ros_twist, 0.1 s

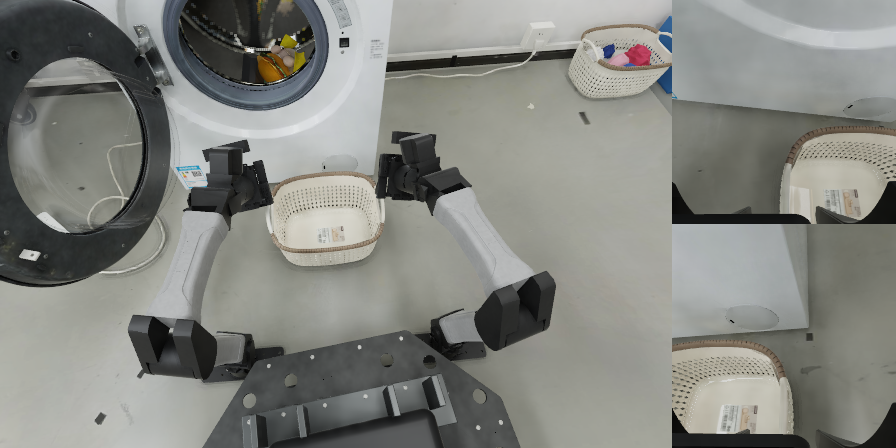R 335 -141 212, 69 20 -70, 4 -97 -24, 56. L 338 177 219, 71 -12 -69, 3 -98 20, 56. Camera -180 18 950, 51 -3 -86, -8 -100 -2

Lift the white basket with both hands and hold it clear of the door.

right_twist: {linear: {x: 0.000, y: 0.006, z: 0.000}, angular: {x: 0.00, y: 0.00, z: 0.00}}
right_gripper: {position: 0.056}
left_twist: {linear: {x: 0.000, y: 0.000, z: 0.000}, angular: {x: 0.00, y: 0.02, z: -0.02}}
left_gripper: {position: 0.056}
